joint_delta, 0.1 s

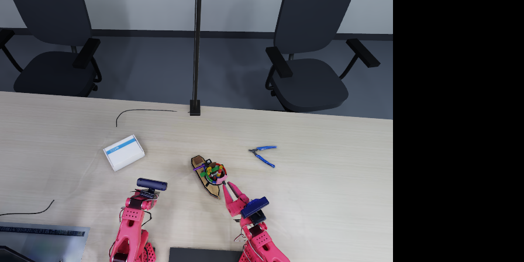R joints -30 -82 91 -8 -91, 188 -89 150, 87 49 -2, -49 87 3, 14. L joints 7 -55 51 66 90, 163 176 94, 47 -3 -88, -15 -99 -4, 18. Camera -105 24 878, 57 0 -82, 4 -100 3

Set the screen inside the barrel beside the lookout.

R498390494634499499 L500500500500500499
